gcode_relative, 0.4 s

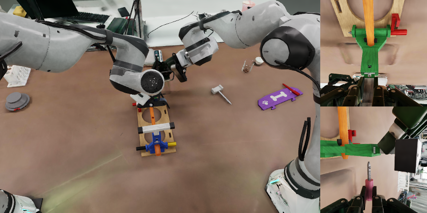R 567 -23 130, -4 87 -49, -2 49 87, 13. L 482 -12 162, 70 3 -72, -5 100 0, 20. Camera -202 3 857, 62 -6 -79, -10 -99 0

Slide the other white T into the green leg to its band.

T1 G91 G1 X0.0 Y0.0 Z0.0 A0.0 B0.0 C0.0 S0.0
T2 G91 G1 X-0.2 Y0.1 Z-2.7 A0.0 B0.0 C0.0 S0.3
